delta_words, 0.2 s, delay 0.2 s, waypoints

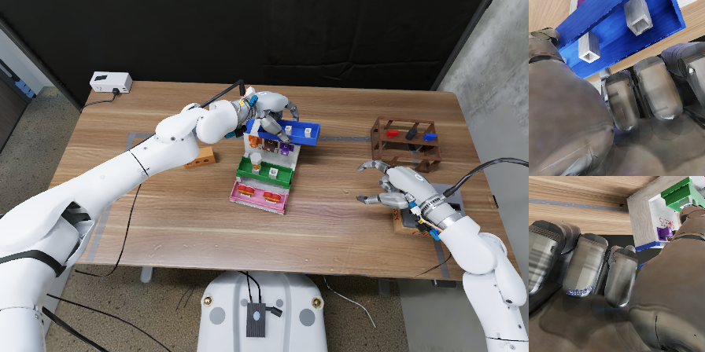R 266 674 325, -54 81 23, -16 16 -97, 67, tips -71 -127 231, -69 -207 231, -28 -145 132, -7 -147 129, 13 -153 122. L 75 642 480, 35 93 -10, 28 -1 96, 52, tips -72 138 219, -74 203 220, -33 152 123, -12 153 120, 8 159 113. Camera 848, 0 89 46, 100 0 0

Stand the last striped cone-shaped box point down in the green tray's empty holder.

R right 70 down 30 tipnear 2 tipright 24 open 3t500499500i500501500 L left 36 down 12 away 42 tipaway 2 ccw 1 tipleft 10 close 14t500500500
